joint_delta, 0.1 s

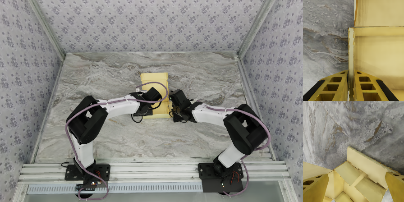R joints 37 91 43 -7 13 108, 321 -112 45, 59 15 -79, -77 -20 -61, 87. L joints -49 107 68 -34 -19 -46, 306 58 33, 42 4 -91, 5 -100 -2, 6. Camera -186 15 942, 52 -1 -86, -1 -100 0

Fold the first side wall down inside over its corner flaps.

R513482499484503510501 L500500500500500500494
